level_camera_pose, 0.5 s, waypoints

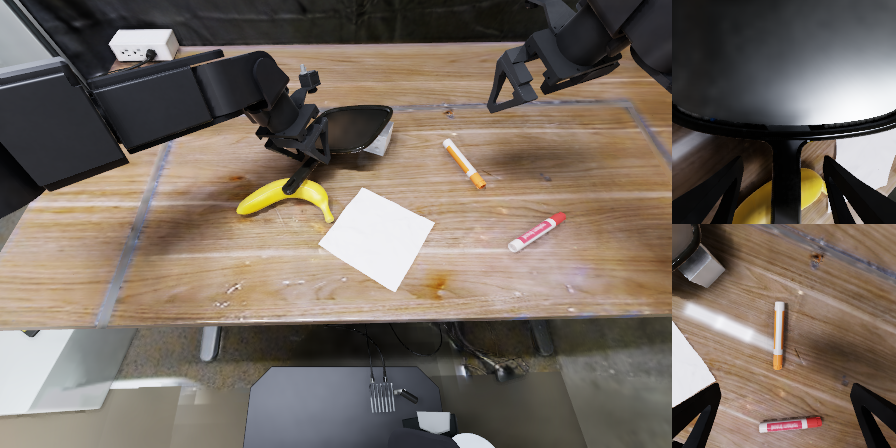R 273 285 382, -13 95 28, 91 0 41, 99. L -44 412 381, 44 90 -4, 79 -41 -46, 61. Base. Camera 463, 0 87 50, 100 0 0
R568571346487595528591500541099 L489603345544590496579459454061 B500500500

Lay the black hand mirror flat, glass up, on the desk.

L489603345544589496579459454018
